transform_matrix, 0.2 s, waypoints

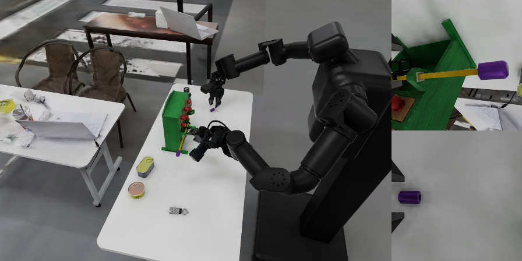R 527 -328 46, 7 10 -99, 86 -51 1, 37. L 558 80 153, 65 -48 -58, 66 -2 75, 36. Camera 330 950 1042, 17 -70 -69, -97 -24 0
right matrix: 0.508 0.858 0.069 0.527 0.853 -0.513 0.100 -0.328 0.122 0.008 -0.993 0.046; gripper: 0.037
left matrix: 0.376 0.657 0.653 0.558 0.877 -0.024 -0.481 0.080 -0.300 0.754 -0.585 0.153; gripper: 0.036

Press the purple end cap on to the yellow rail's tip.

right matrix: 0.510 0.858 0.067 0.527 0.852 -0.514 0.102 -0.328 0.122 0.005 -0.993 0.046; gripper: 0.038
left matrix: 0.429 0.635 0.643 0.558 0.855 -0.056 -0.515 0.108 -0.291 0.771 -0.567 0.154
